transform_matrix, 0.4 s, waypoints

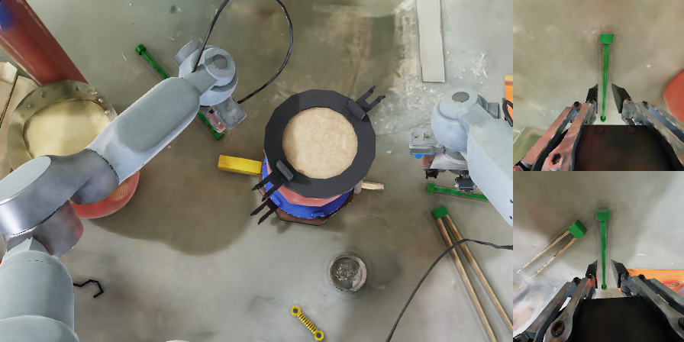R 459 -348 61, -11 -39 -91, 99 1 -12, 25. L 530 241 59, 14 19 -97, -79 61 0, 25. Camera 133 39 1247, 23 4 -97, 18 -98 0
right matrix: -0.061 0.992 -0.110 0.459 0.921 0.013 -0.390 -0.348 -0.386 -0.125 -0.914 0.061; gripper: 0.025
left matrix: -0.596 -0.790 0.145 0.530 -0.768 0.613 0.186 0.241 -0.236 0.000 -0.972 0.059; gripper: 0.025

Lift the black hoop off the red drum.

right matrix: 0.096 0.995 -0.013 0.466 0.995 -0.096 -0.014 -0.305 -0.015 -0.012 -1.000 0.143; gripper: 0.032
left gripper: 0.026
